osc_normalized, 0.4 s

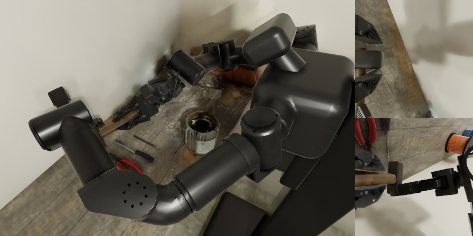R 487 241 176, 56 69 -46, 82 -36 45, 29. L 566 305 160, 44 -45 -77, -49 -84 21, 59. Camera -19 613 816, 38 -58 -72, -85 -53 -1

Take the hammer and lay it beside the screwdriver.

[0.000, 0.000, 0.000, 0.000, 0.000, 0.000, 1.00, 0.005, -0.003, -0.013, 0.003, -0.003, 0.005, 0.63]
